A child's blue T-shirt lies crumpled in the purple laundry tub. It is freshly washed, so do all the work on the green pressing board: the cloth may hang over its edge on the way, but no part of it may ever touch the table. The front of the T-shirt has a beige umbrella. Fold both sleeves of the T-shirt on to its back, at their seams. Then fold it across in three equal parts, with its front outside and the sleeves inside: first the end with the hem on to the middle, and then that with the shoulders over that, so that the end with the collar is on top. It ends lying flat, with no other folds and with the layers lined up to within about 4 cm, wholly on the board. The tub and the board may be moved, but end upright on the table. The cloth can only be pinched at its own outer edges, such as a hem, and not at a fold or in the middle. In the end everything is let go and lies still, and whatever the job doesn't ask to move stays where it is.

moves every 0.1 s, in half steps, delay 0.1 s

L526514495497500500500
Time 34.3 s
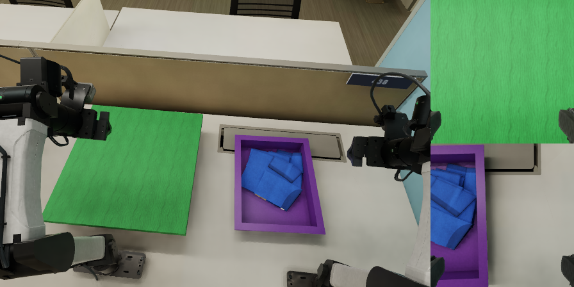C557 R605632334504588547600500492081 L427632352504588547599501490081

L553528489494500500500
L573540484494498500500
L550524486500494500500
L543518490503488500493
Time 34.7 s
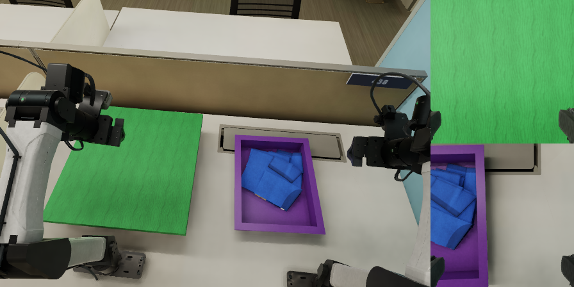C557 R605632334504588547600500492081 L438639350507591541599500485081

L547518492503486500493
L566530488499490501500
L546522493500488500500
L541522495501486501500
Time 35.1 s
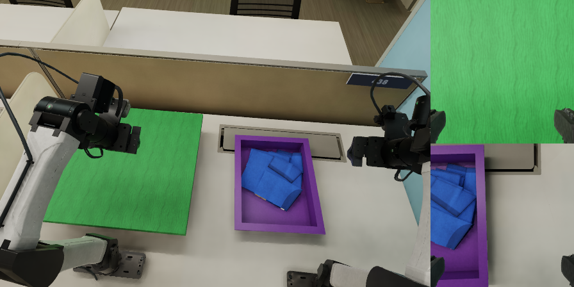C557 R605632334504588547600500492081 L448643347506592538599500485075

L547526495501486501500
L564536490499488501500
L546526493499488501500
L544528497499486501493
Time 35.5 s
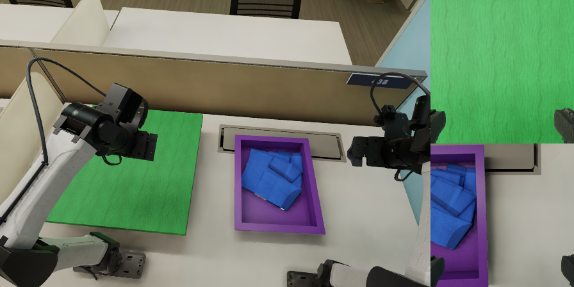C557 R605632334504588547600500492081 L457648345505593537599500486075

L550534498499486501493
L565542491496488501500
L548534496496490501500
L547532498497488503500
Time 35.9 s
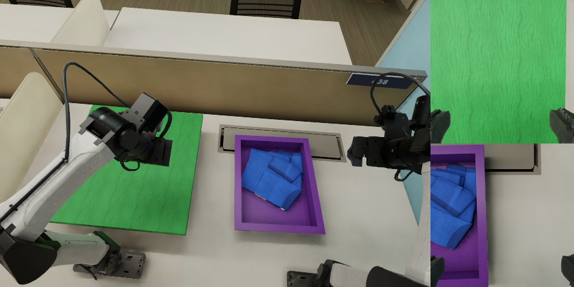C557 R605632334504588547600500492081 L467653343504594534599500487069

L551534496497488503500
L567542490497490503500
L548534493497490503500
L547534495497490503493
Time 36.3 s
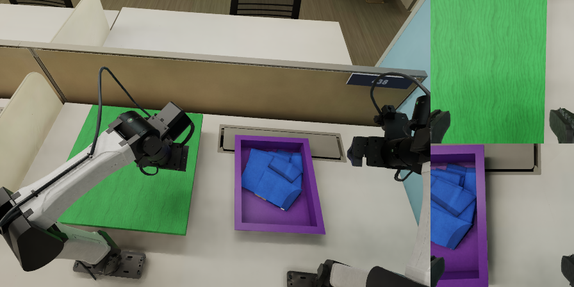C557 R605632334504588547600500492081 L477659342503595531599500488069

L551534494497490503493
L565540491497492503500
L551530494499492501500
L552524498500490500500
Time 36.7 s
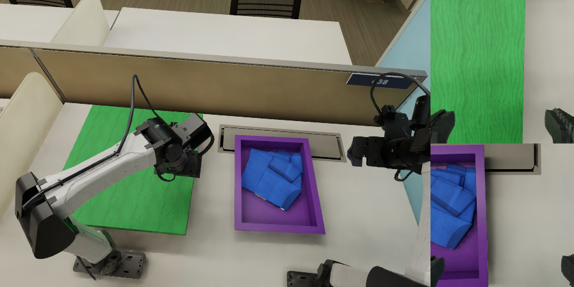C557 R605632334504588547600500492081 L485665339501596528599502489062

L558522498500490500500
L575530493500492500500
L555524495500494500500
L553524495500492500493
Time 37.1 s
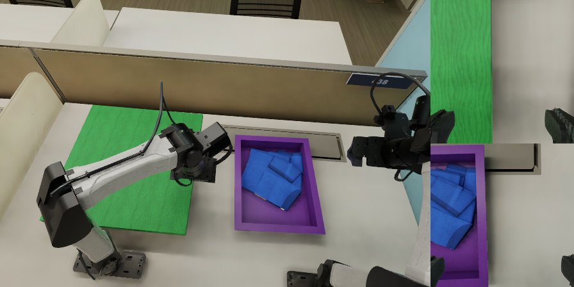C557 R605632334504588547600500492081 L495670338501597525600502491062

L558522495500492500493
L574530492497494500500
L557526491
L553528489496494501500
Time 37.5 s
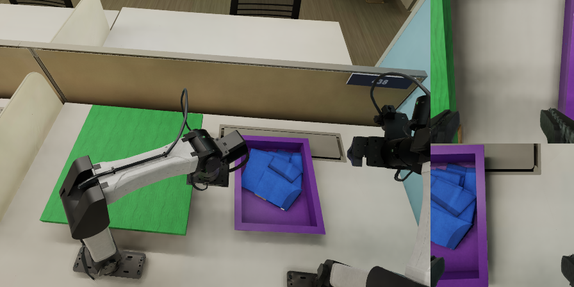C557 R605632334504588547600500492081 L506676336500597524600502492056

L558528490496492501500
L571532486493494501500
L554532482493496501500
L542528483491496502493
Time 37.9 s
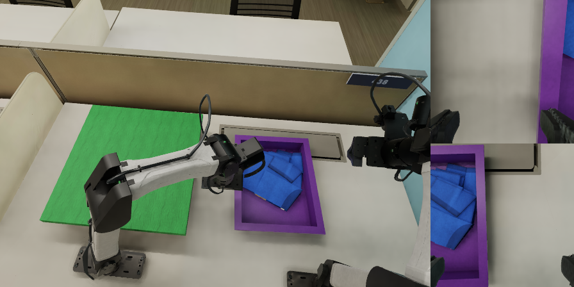C557 R605632334504588547600500492081 L516681335500598522600501493056

L533520486494496503493
L537516487496496501500
L529520484494496503500
L523520484493496504500
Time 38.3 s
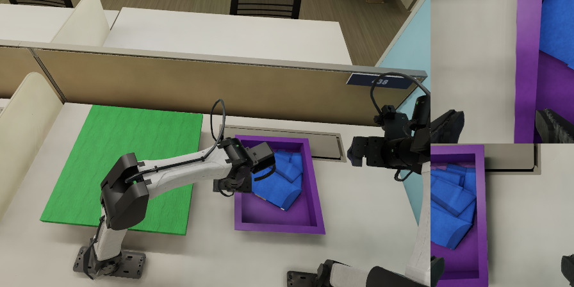C557 R605632334504588547600500492081 L522683334501598521600500494049

L519516488494496505500
L515514489496498504500
L509514486494498505500
L508514485494498505500
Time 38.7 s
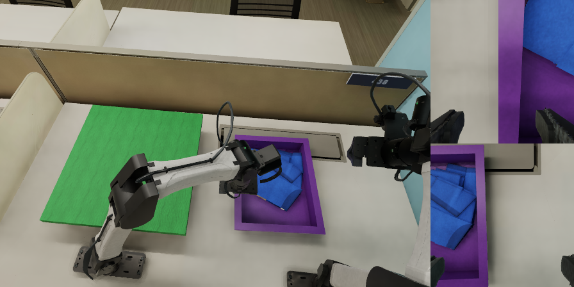C557 R605632334504588547600500492081 L525685334502598520600499495049

L512514486494498505500
L506512486495500507500
L499510487495500507500
L495508488495500507500
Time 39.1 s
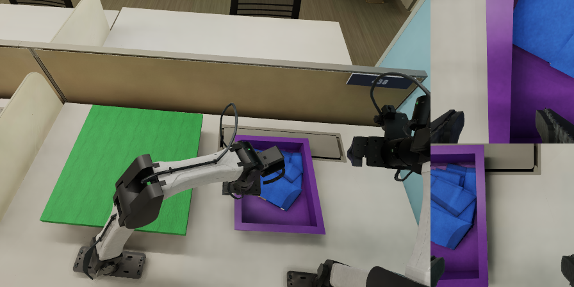C557 R605632334504588547600500492081 L528686334502598519600499495049

L493506490495498507500
L493506490495498507500
L493506490495498507500
L495508491497500506500
L495506491
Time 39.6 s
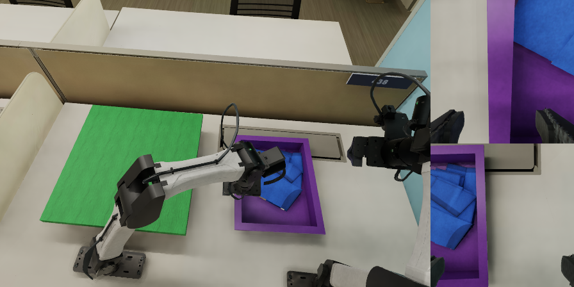C557 R605632334504588547600500492081 L527686333500598518600501495049

L496502496
hold
hold
hold
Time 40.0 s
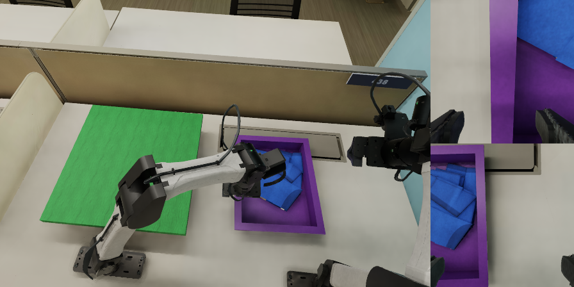C557 R605632334504588547600500492081 L527687332499598518600502495049

L500524500
L501546501
L501568501500500500493
L506576503501500499493
L510556505500500497460
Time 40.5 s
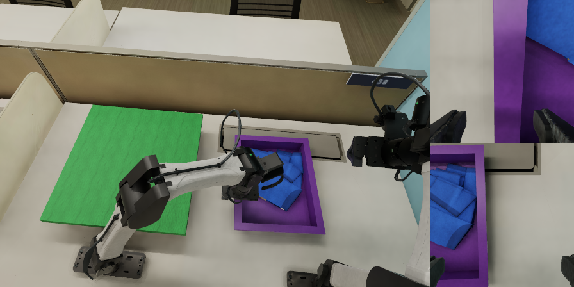C557 R605632334504588547600500492081 L526694332497599517600504495043

L513530505502500496460
L501512504501500499476
L498512504501500501478
L497512503501500501478
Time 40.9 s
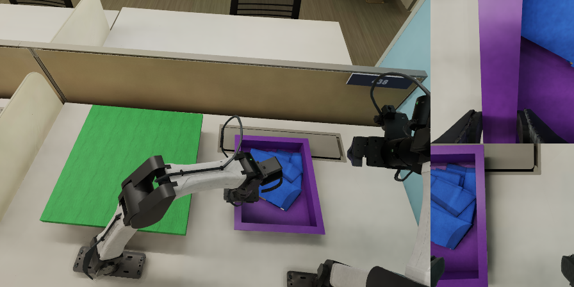C557 R605632334504588547600500492081 L527697332499599517600502495023

L497512503501500501478
L476512492
L455512481
L436512472
L421512461497498506490
L433510466494498508490
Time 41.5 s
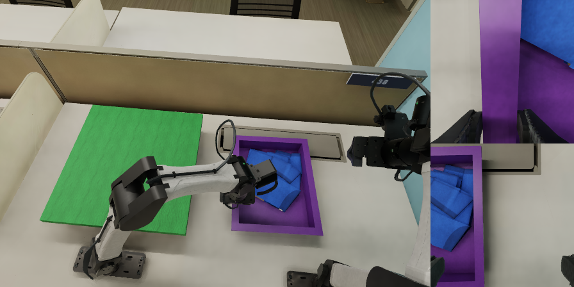C557 R605632334504588547600500492081 L523697330503598522600498493023

L436510466491496508490
L434508461491496508490
L424508456490496509490
L435508462488496514490
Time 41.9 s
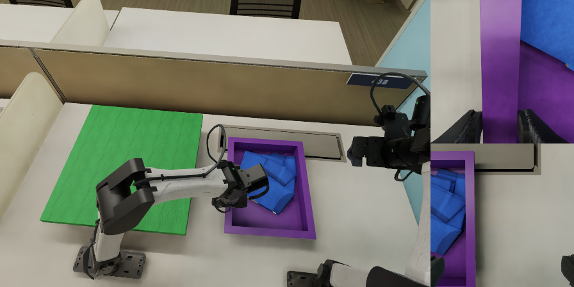C557 R605632334504588547600500492081 L518697328504597523600497493023

L445506467488496511490
L445506467488496511490
L442508464488496511490
L443506465487496512490
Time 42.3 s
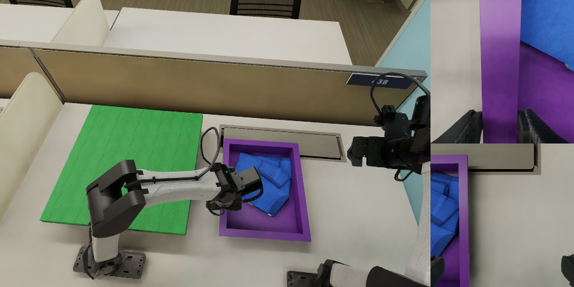C557 R605632334504588547600500492081 L515697327505597523600497493023

L446506465488496514490
L445506464488496514490
L442506464488496514490
L446506465488496514490
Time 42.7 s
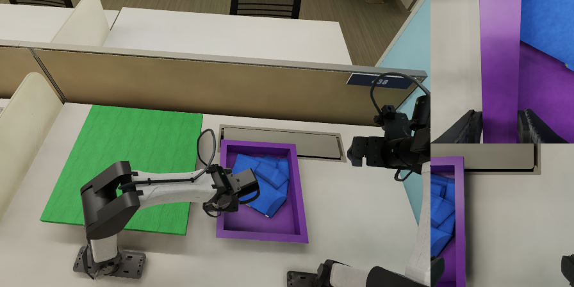C557 R605632334504588547600500492081 L513697326505597524600496494023

L452506468488496514490
L457506471488496514490
L457506471488496514490
L457506471488496514490
L457506471488496514490
L457506471488496514490
L457506471488496514490
L471504480488496514514
L483502488488496514500
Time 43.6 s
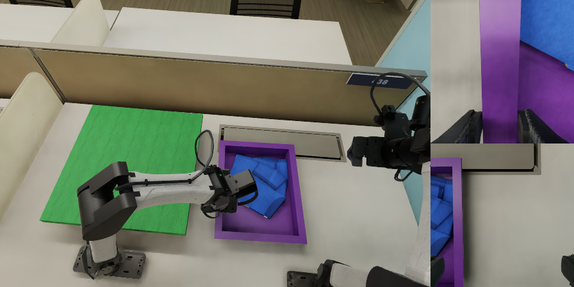C557 R605632334504588547600500492081 L512697325505597523600496494023

L492480494488496514519
L512452508494498505507
L539430519496508496500
L556422525496520490500
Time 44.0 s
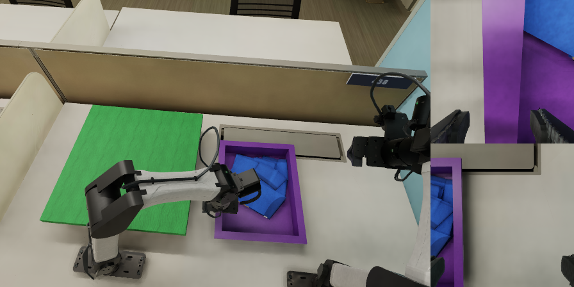C557 R605632334504588547600500492081 L514693325501598519600500494042

L567442531498528489500
L569464534496534490500
L563480529498536491500
L570488531500538489495
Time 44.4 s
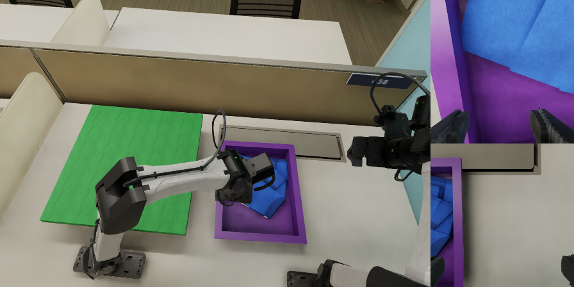C557 R605632334504588547600500492081 L526687330509598517598494482042

L575490534503540486495
L575488534505538485500
L585490539506538480500
L589490540509540478500
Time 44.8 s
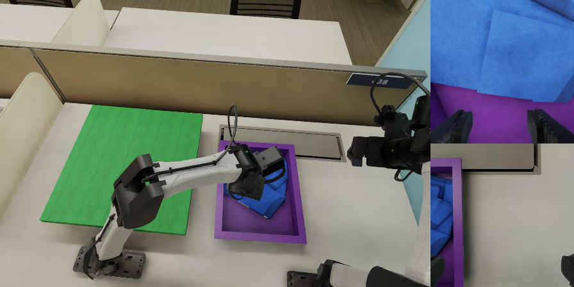C557 R605632334504588547600500492081 L536688334516598515593490465038

L586490540509536478500
L589490540511538476500
L588488542511538476500
L586486540511536476500
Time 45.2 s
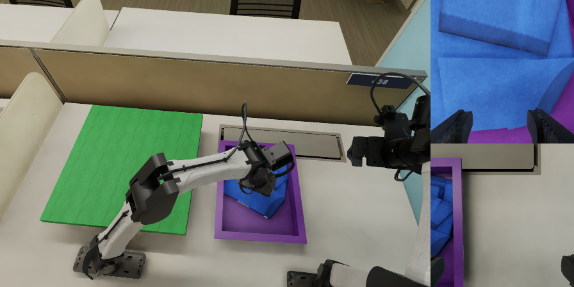C557 R605632334504588547600500492081 L548691338525596514585485450038

L565482532508528482500
L556482528506524483495
L549480526508522485495
L544482524506520486500
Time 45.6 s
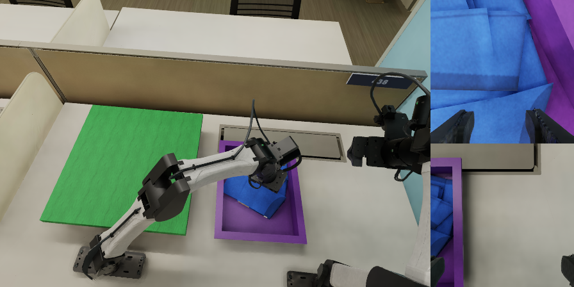C557 R605632334504588547600500492081 L557691342532594513578481440033

L540486523506518486500
L535486520505514487500
L530484518503514489500
L532482520505512487500
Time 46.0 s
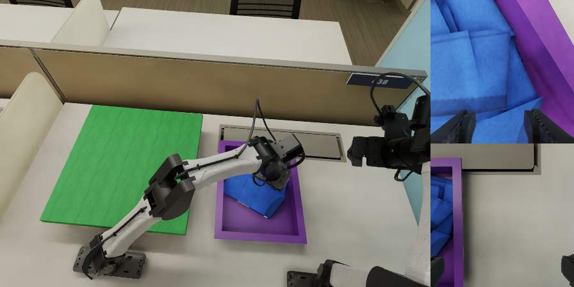C557 R605632334504588547600500492081 L561692343536593512574480435033

L529482520506512489500
L525484518505512490500
L523484516505510490500
L516484515503508492500
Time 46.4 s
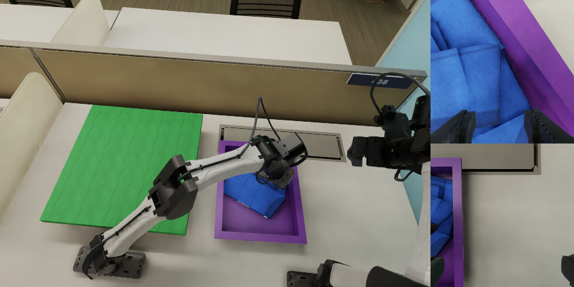C557 R605632334504588547600500492081 L564692345539591512570479432033

L509484513502506493500
L509482513502504493500
L509482513502504493500
L509482513503504492500
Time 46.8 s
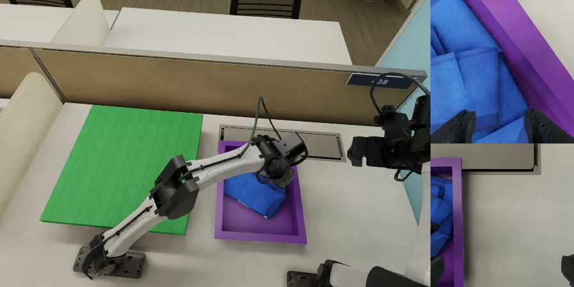C557 R605632334504588547600500492081 L565692345539591511569479431033

L507484510503502494500
L507488507
L508490503
L507492502
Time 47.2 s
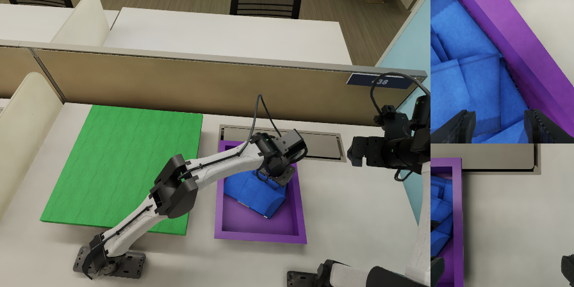C557 R605632334504588547600500492081 L565690346541590512568478430033

hold
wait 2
L504506499
L506512500
L506516500
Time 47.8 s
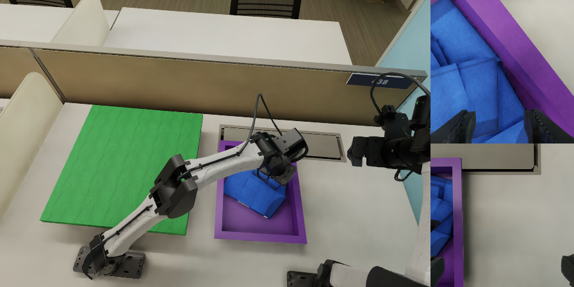C557 R605632334504588547600500492081 L566690347542590512568478430033

L507522499
L507524499500502500500
L507522499
L504522499
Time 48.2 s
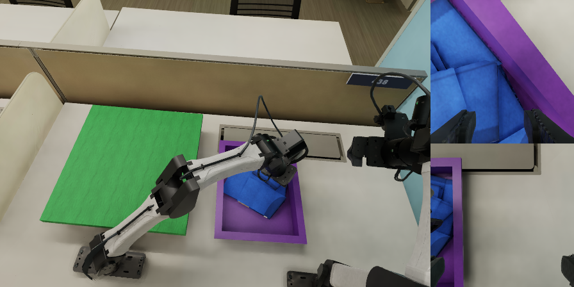C557 R605632334504588547600500492081 L567692347542590512568478430033

L502526496
L497532494
L496534493
L496534493
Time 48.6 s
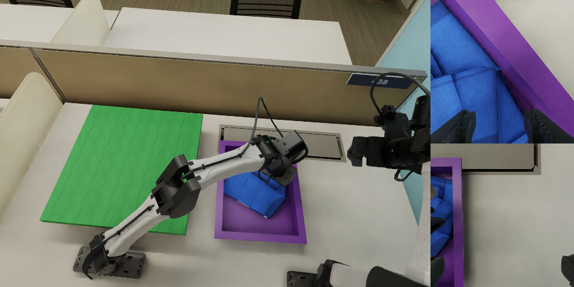C557 R605632334504588547600500492081 L567694347543589513568478430033

L497530494
L497532494
L497532494
L495534494
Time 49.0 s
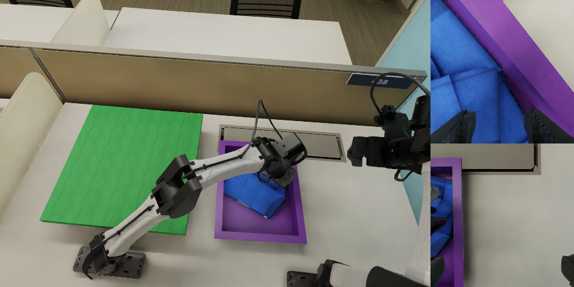C557 R605632334504588547600500492081 L568696348543589513567477430033

L495534494
L495534494
L496532493
L497532494
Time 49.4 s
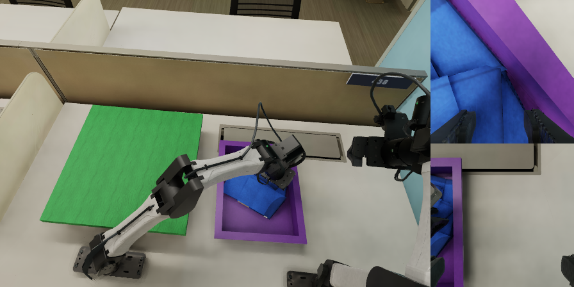C557 R605632334504588547600500492081 L568698347543589513567477430033

L495534494
L495534494
L493536493
L493536493
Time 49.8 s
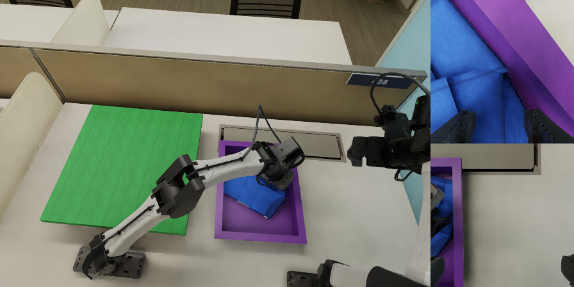C557 R605632334504588547600500492081 L568701348543589513567477430033

L493534493
L493530493497500506467
L493524493497500506467
L493522493497500506488
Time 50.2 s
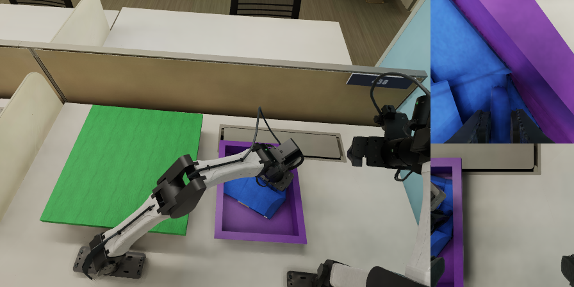C557 R605632334504588547600500492081 L568703348543589513567477430012

L493520493497500506489
L493520493497500506489
L492518494
L490518495
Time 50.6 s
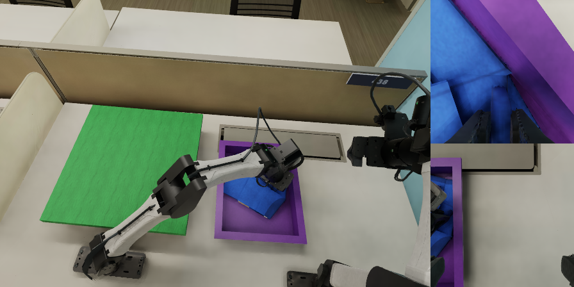C557 R605632334504588547600500492081 L568703348544589513567477430012

L489518494
L500500500500500500490
hold
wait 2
L496462498495490488490
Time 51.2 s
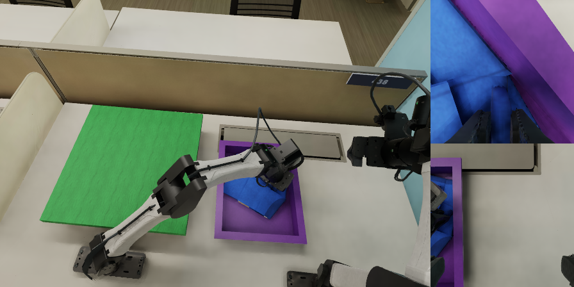C557 R605632334504588547600500492081 L568703348544589513567477430012

L490422498488480478490
L487384495483470470490
L486346499482464462490
L501352510490472463490
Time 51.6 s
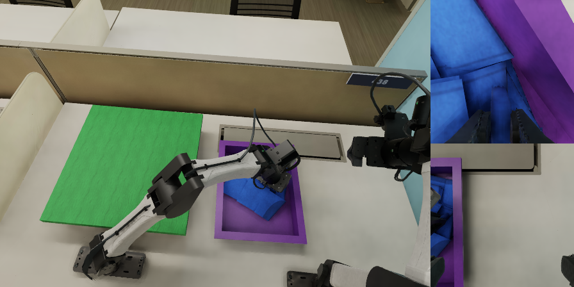C557 R605632334504588547600500492081 L564701345545589509573469439012

L508330514493470454490
L515358513497478462490
L508350509495474459490
L507332510493470454490
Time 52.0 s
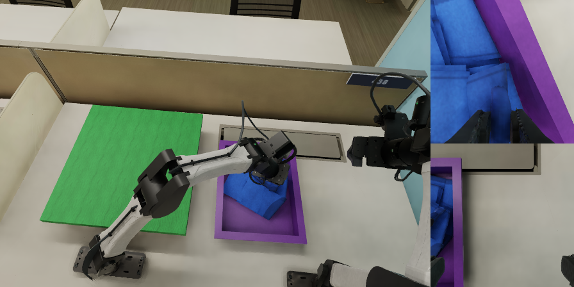C557 R605632334504588547600500492081 L564688346554584511576458450012

L504348510496476460490
L505326512496472455490
L508354512500480462490
L500344508496474457490
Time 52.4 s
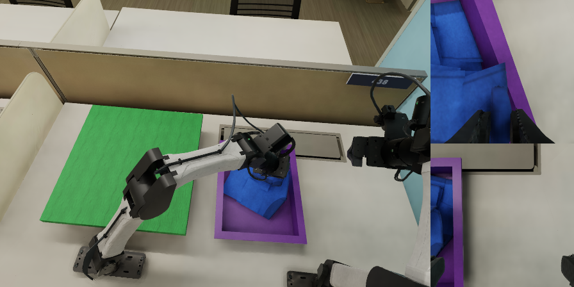C557 R605632334504588547600500492081 L563676346561578514576448462012

L493330507493470454490
L493346507495476459490
L490326509496472455490
L494356511499480460490
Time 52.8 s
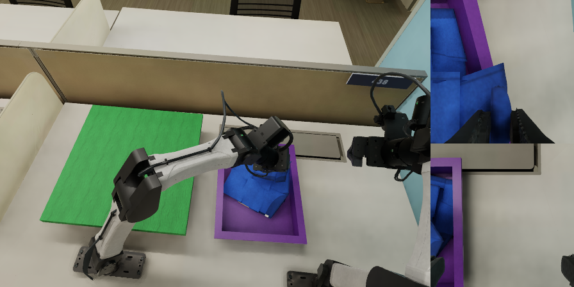C557 R605632334504588547600500492081 L562665346567572517574438474012

L484344509495474459490
L476328509492468456490
L477344508496474460490
L470328506495472456490
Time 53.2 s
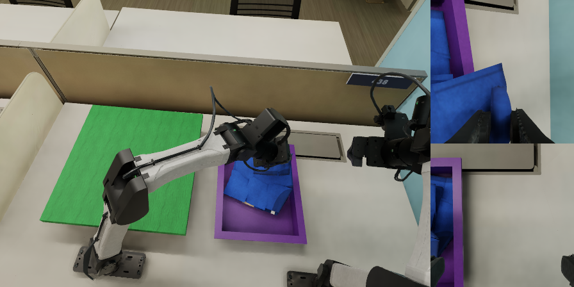C557 R605632334504588547600500492081 L560654346572567521569429488012

L476358506497478465490
L470348509494472462490
L464330508492468459490
L467342509497472462490
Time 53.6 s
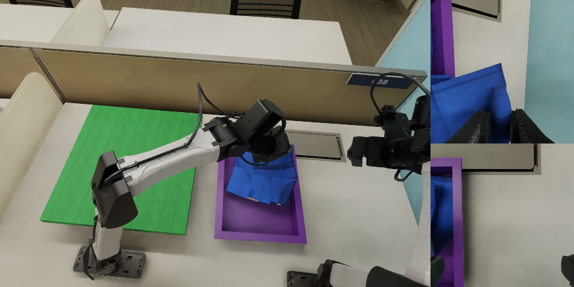C557 R605632334504588547600500492081 L558645346575562523564423501012

L471352507503480465490
L463338507500476462490
L469358507503478468490
L460332507499472460490
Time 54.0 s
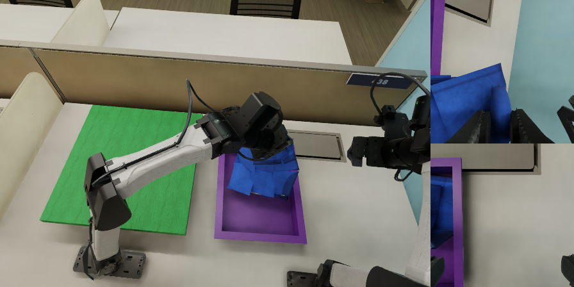C557 R605632334504588547600500492081 L556637346577559526558419509012

L462348506503476465490
L455324504499472457490
L459346503501476463490
L452328501497472459490
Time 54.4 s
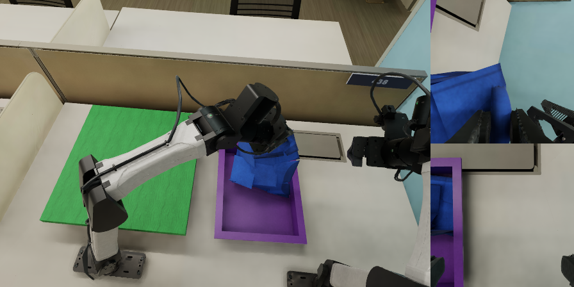C557 R605632334504588547600500492081 L554626347578554532550416521012

L455350501503476465490
L448334502500472459490
L452356501504478463490
L445336502503472459490
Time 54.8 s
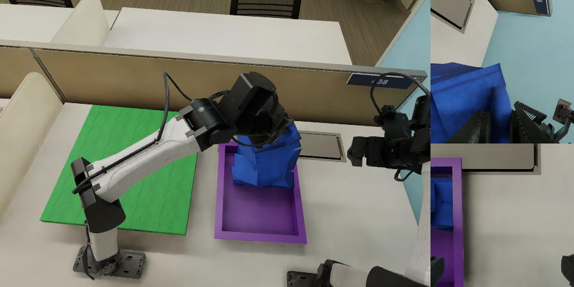C557 R605632334504588547600500492081 L551617347579549537540413529012

L450354499506478462490
L442334505512474454490
L448362502513480461490
L440344506519476453490
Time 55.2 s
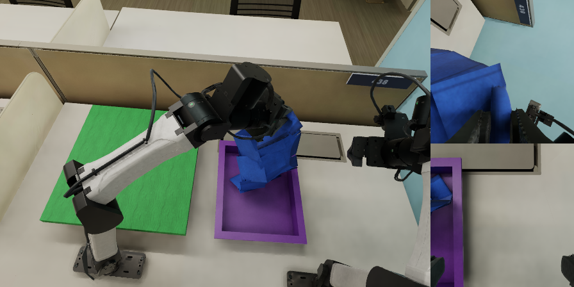C557 R605632334504588547600500492081 L548609348579544543531411534012

L447358505520480457490
L439342510523474449490
L447356508520480454490
L437340512522474447490
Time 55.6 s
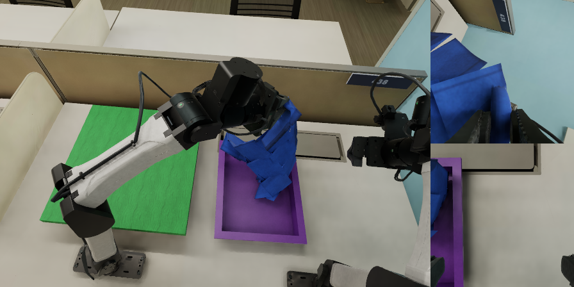C557 R605632334504588547600500492081 L545602350579535551520408533012

L444354508520480454490
L432338511525474447490
L437354506522480453490
L442368502520484460490
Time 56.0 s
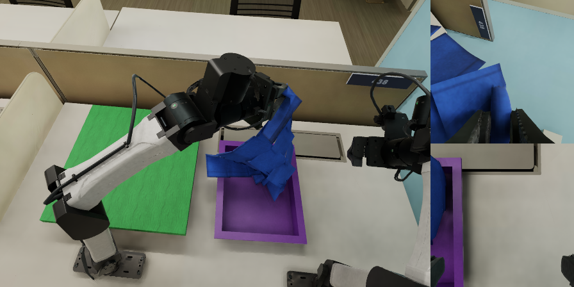C557 R605632334504588547600500492081 L543594353577525558508405530012

L433350504522480453490
L436362502520482457490
L438370498520484460490
L426350500522480453490
